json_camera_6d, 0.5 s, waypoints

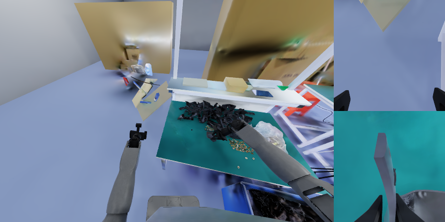R 369 220 760, -60 57 56, 5 -67 74, 13. L -243 190 834, -11 -13 98, 99 11 12, 89. Base. Camera 817, 0 -69 -72
{"right": {"position": [0.369, 0.220, 0.760], "rotation": [-0.798, -0.475, -0.372, 0.053, -0.669, 0.742], "gripper": 0.013}, "left": {"position": [-0.243, 0.190, 0.834], "rotation": [0.122, -0.985, -0.121, 0.986, 0.107, 0.124], "gripper": 0.089}, "base": [0.000, 0.000, 0.000]}

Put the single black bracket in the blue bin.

{"right": {"position": [0.393, 0.253, 0.726], "rotation": [-0.778, -0.540, -0.322, 0.157, -0.664, 0.731], "gripper": 0.008}, "left": {"position": [-0.243, 0.189, 0.835], "rotation": [0.122, -0.985, -0.121, 0.986, 0.107, 0.124], "gripper": 0.089}, "base": [0.000, 0.000, 0.002]}
